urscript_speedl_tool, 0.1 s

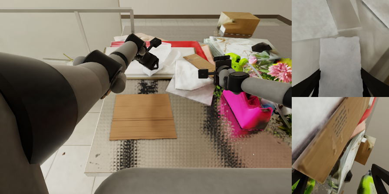R 369 432 617, 17 44 88, -15 -87 46, 88. L 42 441 661, 48 76 44, 68 0 -74, 49. Base. Camera 482, 0 72 69, 100 0 0

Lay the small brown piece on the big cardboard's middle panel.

speedl(in_tool([-0.032, 0.014, -0.020, -0.24, -0.27, 0.13]), a=5) # right
rq_move(4) # right
speedl(in_tool([0.000, 0.000, 0.000, 0.00, 0.00, 0.00]), a=5) # left
rq_move(130) # left
set_base([0.000, 0.000, 0.00])
